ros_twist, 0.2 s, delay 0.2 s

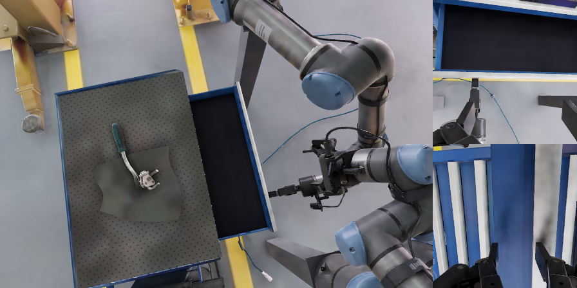R 90 185 -167, 98 0 -20, 20 0 98, 42. L 36 144 176, 40 -20 -90, 1 -97 22, 88. Camera 314 215 995, -5 -23 -97, -98 21 0

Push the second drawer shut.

right_twist: {linear: {x: 0.057, y: 0.000, z: 0.000}, angular: {x: 0.00, y: 0.00, z: 0.00}}
right_gripper: {position: 0.042}
left_twist: {linear: {x: 0.000, y: 0.000, z: 0.000}, angular: {x: 0.00, y: 0.00, z: 0.00}}
left_gripper: {position: 0.088}
